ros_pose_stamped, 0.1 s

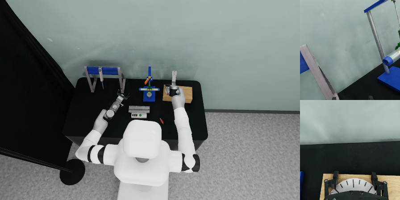R 717 -177 90, 71 -2 -70, -3 -100 0, 69. L 585 226 126, 95 -31 -9, -32 -88 -36, 69. Camera -157 -39 1333, 49 3 -87, 8 -100 1
right_pose: {position: {x: 0.7173, y: -0.1772, z: 0.0903}, orientation: {x: 0.923, y: -0.012, z: 0.385, w: 0.006}}
right_gripper: {position: 0.0694}
left_pose: {position: {x: 0.5845, y: 0.2263, z: 0.1263}, orientation: {x: -0.697, y: 0.248, z: -0.673, w: 0.019}}
left_gripper: {position: 0.0694}

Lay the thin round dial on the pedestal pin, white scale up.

right_pose: {position: {x: 0.7051, y: -0.1783, z: 0.0859}, orientation: {x: 0.924, y: -0.012, z: 0.382, w: 0.006}}
